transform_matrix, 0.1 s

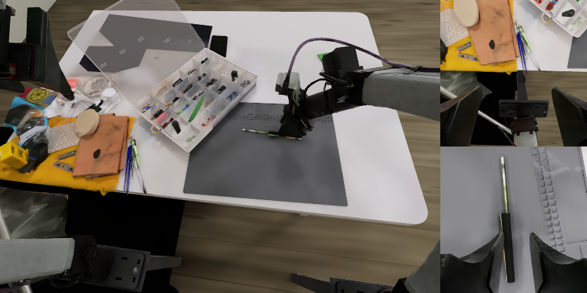R 402 -100 37, 8 76 -65, 98 -16 -7, 32. L 271 353 308, 45 0 -89, 1 -100 1, 87. Camera 50 1 561, 45 11 -88, 12 -99 -7
right matrix: 0.158 0.984 0.078 0.402 0.630 -0.162 0.759 -0.100 0.760 -0.071 -0.646 0.037; gripper: 0.032
left matrix: 0.891 0.012 0.454 0.271 0.016 -1.000 -0.004 0.353 0.454 0.011 -0.891 0.308; gripper: 0.087

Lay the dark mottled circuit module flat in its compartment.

right matrix: 0.165 0.964 0.210 0.467 0.541 -0.267 0.798 -0.054 0.825 -0.018 -0.565 0.078
